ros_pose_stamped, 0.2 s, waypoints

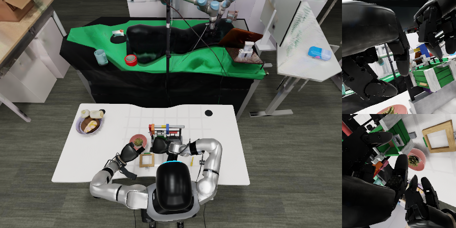R 275 51 171, 29 -1 -96, 8 100 1, 31, tips -9 67 128, 0 108 126, -44 50 62. L 289 165 153, 54 -36 -76, -13 86 -50, 25, tips -15 -70 126, -14 -105 125, -52 -47 58. Camera -146 11 1138, 57 -3 -82, -7 -100 -1
right_pose: {position: {x: 0.2746, y: 0.0505, z: 0.1712}, orientation: {x: 0.040, y: 0.989, z: 0.002, w: 0.145}}
right_gripper: {position: 0.0313}
right_thumb: {thumb_x: -0.0087, thumb_y: 0.0672, thumb_z: 0.1280}
right_index: {index_x: -0.0003, index_y: 0.1080, index_z: 0.1260}
right_middle: {middle_x: -0.0437, middle_y: 0.0504, middle_z: 0.0620}
left_pose: {position: {x: 0.2891, y: 0.1652, z: 0.1528}, orientation: {x: -0.134, y: 0.928, z: -0.232, w: 0.259}}
left_gripper: {position: 0.0255}
left_thumb: {thumb_x: -0.0147, thumb_y: -0.0700, thumb_z: 0.1258}
left_index: {index_x: -0.0137, index_y: -0.1051, index_z: 0.1247}
left_middle: {middle_x: -0.0516, middle_y: -0.0473, middle_z: 0.0584}

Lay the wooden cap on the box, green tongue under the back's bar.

right_pose: {position: {x: 0.2747, y: 0.0508, z: 0.1706}, orientation: {x: 0.041, y: 0.989, z: -0.002, w: 0.145}}
right_gripper: {position: 0.0388}
right_thumb: {thumb_x: -0.0087, thumb_y: 0.0678, thumb_z: 0.1279}
right_index: {index_x: -0.0002, index_y: 0.1076, index_z: 0.1259}
left_pose: {position: {x: 0.2756, y: 0.1743, z: 0.0912}, orientation: {x: -0.057, y: 0.958, z: -0.107, w: 0.261}}
left_gripper: {position: 0.0233}
left_thumb: {thumb_x: -0.0146, thumb_y: -0.0703, thumb_z: 0.1257}
left_index: {index_x: -0.0132, index_y: -0.1036, index_z: 0.1243}
